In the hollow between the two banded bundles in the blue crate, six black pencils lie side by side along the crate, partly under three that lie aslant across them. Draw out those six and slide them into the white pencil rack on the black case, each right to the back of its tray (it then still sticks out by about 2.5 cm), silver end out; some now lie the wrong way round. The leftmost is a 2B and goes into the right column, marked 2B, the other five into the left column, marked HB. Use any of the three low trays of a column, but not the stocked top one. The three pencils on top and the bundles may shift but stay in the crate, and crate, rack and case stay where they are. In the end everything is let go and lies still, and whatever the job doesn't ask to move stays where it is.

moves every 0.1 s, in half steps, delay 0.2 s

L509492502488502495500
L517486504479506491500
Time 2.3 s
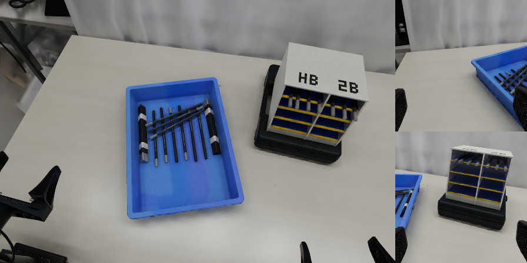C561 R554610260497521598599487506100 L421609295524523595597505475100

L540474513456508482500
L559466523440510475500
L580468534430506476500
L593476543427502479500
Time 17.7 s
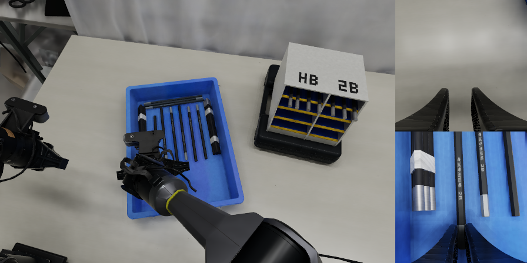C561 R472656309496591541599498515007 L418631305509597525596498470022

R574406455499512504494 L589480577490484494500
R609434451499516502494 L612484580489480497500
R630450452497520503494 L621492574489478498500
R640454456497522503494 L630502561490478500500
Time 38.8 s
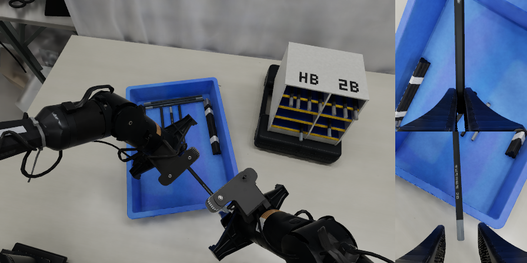C561 R513627277468586538576500565029 L489634306535593510428534440007

R498546500
R498542500
R498530500
R498518500
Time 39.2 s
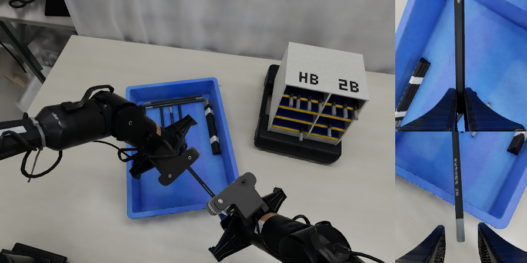C561 R513632277467586539576500565029 L489634306535593510428534440007

R498512500
R498510500
R500510498
R500510498498498499471
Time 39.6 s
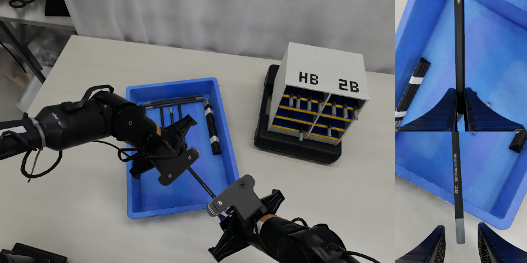C561 R513634277467586539576500565029 L489634306535593510428534440007

R500508498500498498471
R500504500500498500485
R500502500500500500494
R500502500500500498494
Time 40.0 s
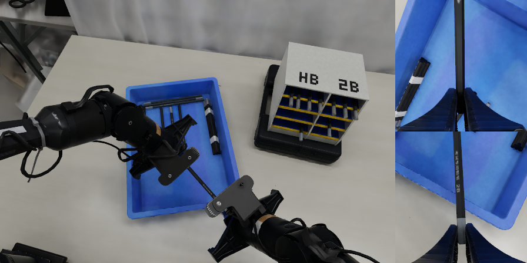C561 R513635277467586539576500565007 L489634306535593510428534440007

R502502501500500498494
L502500501500500500523
R502500500 L502500500500500500523
R500500500 L502500500500500500516
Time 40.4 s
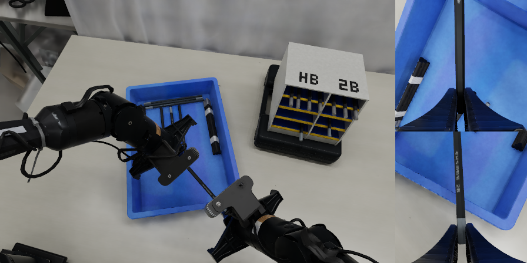C561 R512635277467586539576500565007 L488634306535593510428534440010

hold
hold
hold
hold
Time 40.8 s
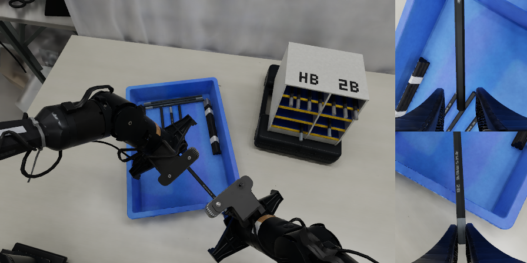C561 R513635277468586538576499565007 L488634306535593510428534440029

L490488509
L479478513500498500500
R509498502500508500494 L448466525494478499491
R519496502498516500494 L422460533490458500491
R537494501496536501494 L395470532481424498495
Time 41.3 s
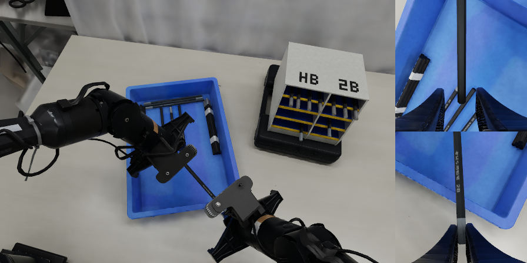C561 R513635277468587538576500565007 L486633307535593510429534438027

R554490501494552501494 L377488526475400498500
R574488500494570499494 L367504514472386496500
R586490498492580500494 L366508508472380496500
R600490498491592498494 L370510499474378494500
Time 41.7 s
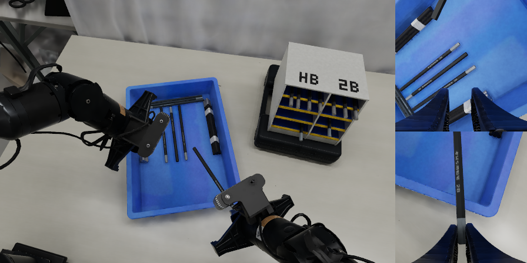C561 R517635277474587541585501553007 L473627312533593515456529415020

R609488498491598498494 L371510494476378494500
R597488509493586498494 L375512485477378491500
R583486521496572499494 L377514478479378491500
R557490538500542500494 L382516471483378488500
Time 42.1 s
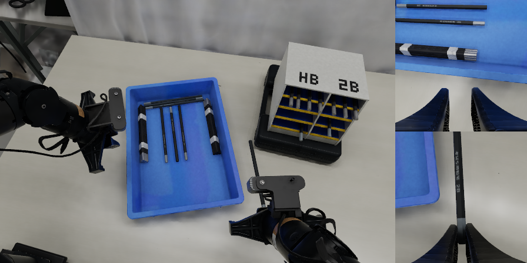C561 R534633277499590543600500501007 L450627314523595522532514406020

R540500548500522498494 L387516466485380487500
R527504553500508498494 L410514466487402491500
R522506556 L431514471490426494500
R516504548 L460510481496458499500
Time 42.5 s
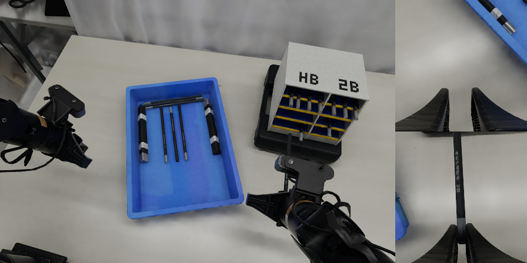C561 R543632283510591541597500475007 L431629310513596525586502448020

R511504538 L479508489498482500500
R505502521 L488506495
R503502512 L491504496
R501502504 L493504496
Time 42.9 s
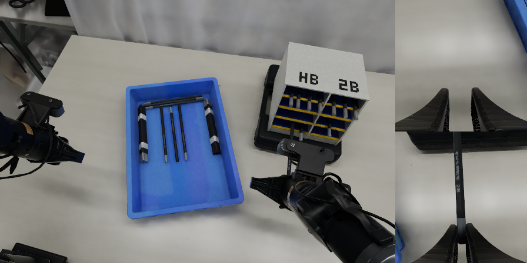C561 R545632290512591541597498476007 L425630308509596526596498472020

L493504498
L495504497
L496502499
hold
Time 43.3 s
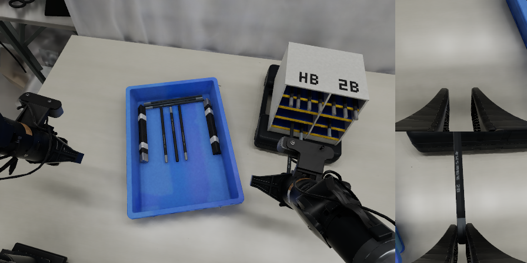C561 R545633291512591541597499476007 L425630307509596526596498472020

hold
hold
hold
R506502515
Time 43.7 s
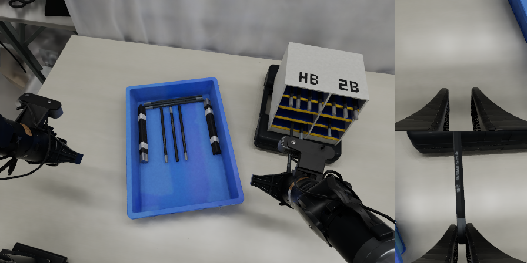C561 R545633291511591541597499475007 L424630307509596526596499472020

R510504531
R516508566
R522508591
R525510603
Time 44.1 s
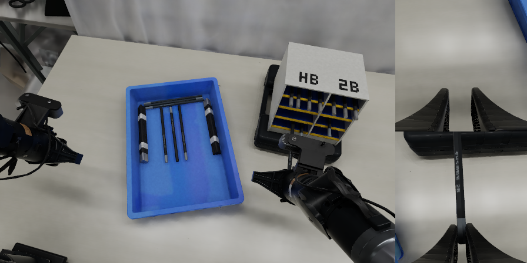C561 R547634294511591540597499475007 L424630307509596526596499471020

R526512605
R523512595
R521510587
R516508566
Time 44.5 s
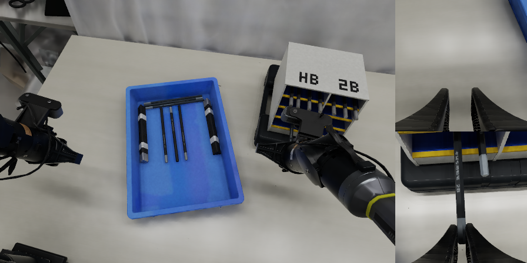C561 R550636309511591540597499475007 L424630307509596526596499471020

R514506550
R509504529
R506502517
R504500507
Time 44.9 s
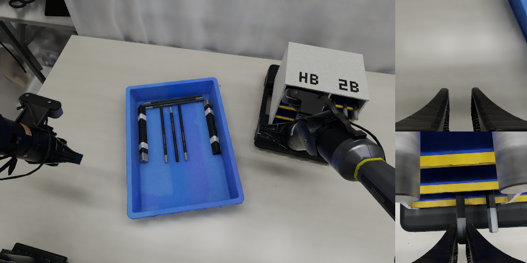C561 R554639322510591541597500476007 L424630307509596526596499471020

R503498503
R503498503502500500514
R503498503502500500510
R502498501502500500506
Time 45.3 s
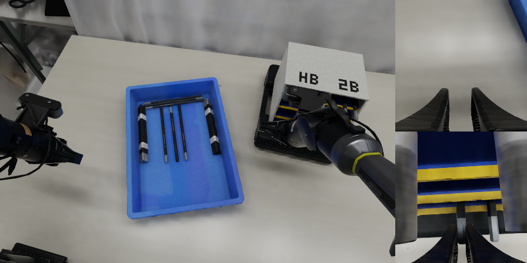C561 R554639323510591540597500476008 L424630307509596526596499471020

hold
hold
hold
R497498488
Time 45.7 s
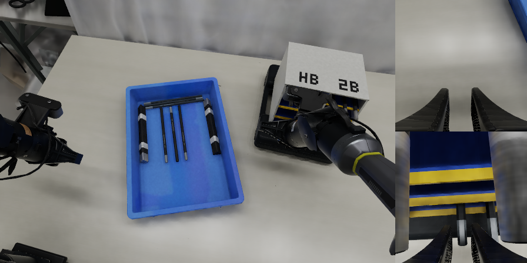C561 R554639324510591541597500475016 L424630307509596526596499471020

R492496475
R482494453
R474488436
R442486456502492500509
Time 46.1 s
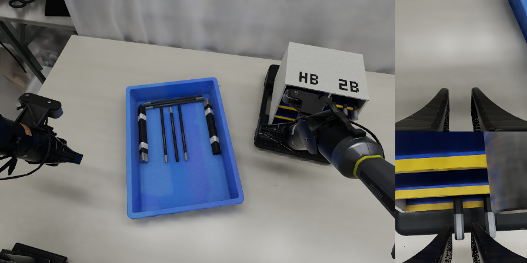C561 R554640321511591540597500475016 L424630307509596526596499471020

R416488483502484500509
R384490514504476501505
R365490529504474501500
R352498528502472500500
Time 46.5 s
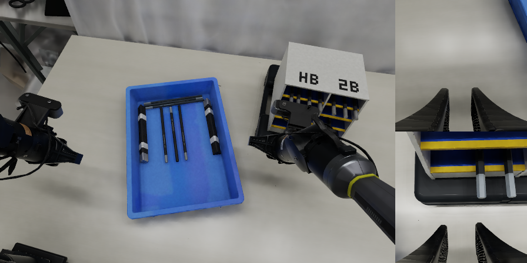C561 R545639316508591541598500481024 L424630307509596526596499471020

R350504520501472498500
R350508508500474498500
R350510499500474498500
R355514488500476498500
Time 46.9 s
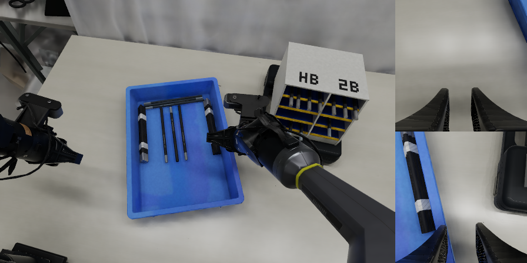C561 R520638321501589545600501497025 L424630307509596526596499471020

R359516481501476498500
R397540482500482498500
R430562484500488498500
R465566490
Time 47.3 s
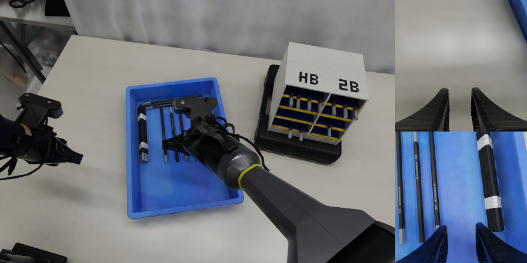C561 R496641320494589545599501512025 L424630307509596526596499471020

R485560497
R495536497
R497518497
R497506495
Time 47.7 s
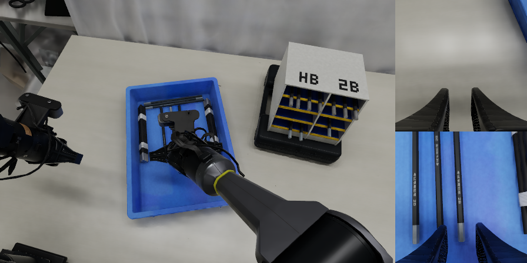C561 R490650319493589545599500516025 L424630307509596526596499471020

R497502495
R499504494
R499504494
R497502495
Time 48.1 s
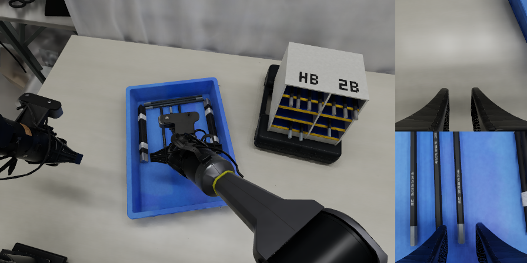C561 R490651319493589545599500516025 L424630307509596526596499471020

R497502497
hold
hold
hold
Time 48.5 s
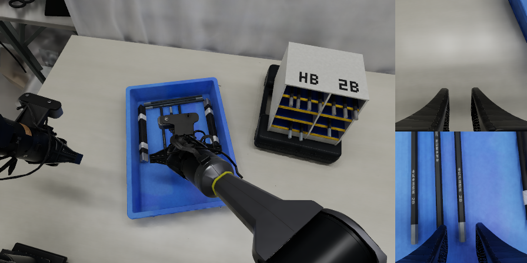C561 R490652319493589545599500516025 L424630307509596526596499471020

hold
R502510500500500500495
R502520500500500500495
R502532500
R502542500
R500540500
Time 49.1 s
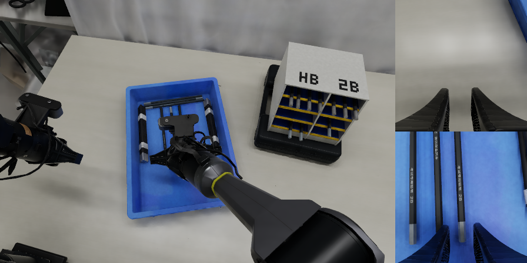C561 R490653319493589545599500516021 L424630307509596526596499471020

R500536500
R499524502
R500524500
R501522498498500500479
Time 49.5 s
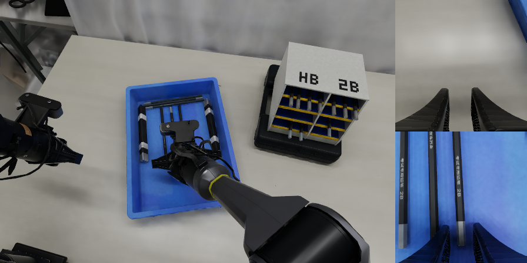C561 R490658319493589546599500516020 L424630307509596526596499471020

R501522498498500499479
R505522497495500497493
R507522496495500497494
R509522496495500497494
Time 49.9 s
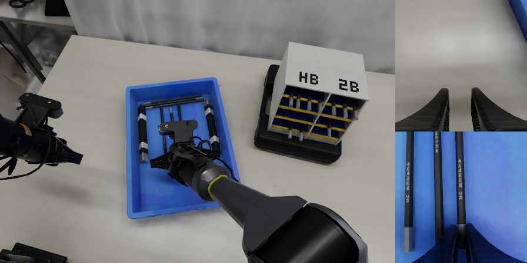C561 R489658319492588547599501516007 L424630307509596526596499471020

R508512492
R508502490
R510480473 L520498514496494499505
R514462455 L537496526493490498505
R516428447 L582496548489480497500
R511396450 L616498562485472496500
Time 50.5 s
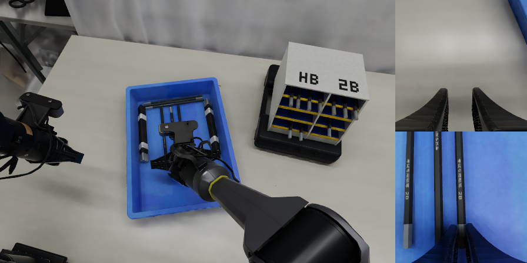C561 R490658317492589546599500517007 L425630308508596525596499473023

R529390450500508502494 L640506559485466497500
R550400443499514502494 L650514548485464499500
R587428427496524501494 L655526528488464503500
R612448417492530502494 L656534516491464504500
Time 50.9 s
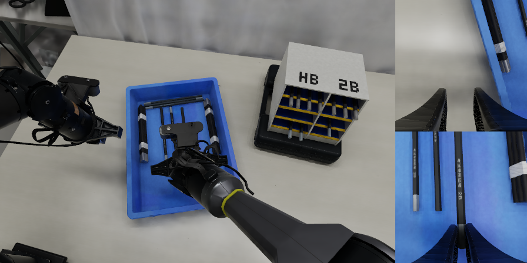C561 R494645309494589544599499515007 L444630318507598519599495486025

R625458414492536502494 L652542498493466504500
R634460418492538502494 L647548487495466505500
R634460418495540503494 L613568483497474505500
R632462416495540503494 L580584483499480504500
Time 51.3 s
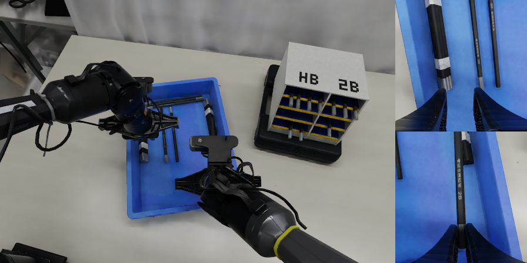C561 R511637295501591541600498501007 L470636321503599516600496505025

R611470438495534503494 L540578488499488502500
R591476461495528503494 L520564497500494500500
R560484500499518502494 L511536502
R538490528500508502494 L504520499
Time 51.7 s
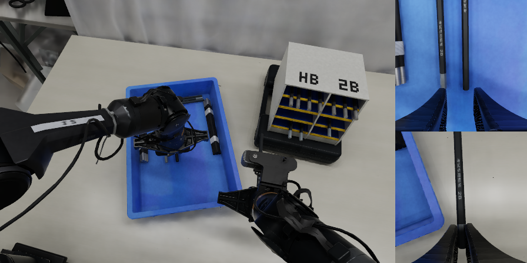C561 R531632283509592537598498481007 L482649318498599514599500515025

R524492548 L501510498
R517494560 L500506498
R510494551 L500506498
R508494541 L500506498
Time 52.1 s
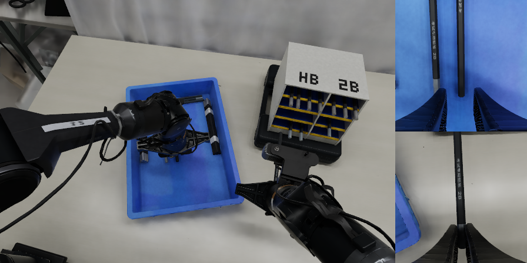C561 R538632287511593535597498476007 L483651318499599514599499515025

R504494524 L500504498
R499492515
R498492509
R500492508
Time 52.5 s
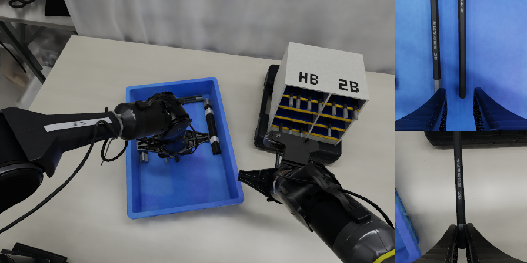C561 R539632292511593535597498476007 L482652318498599514599499516025

R500492508
R500492508
R498492507
R499494504
hold
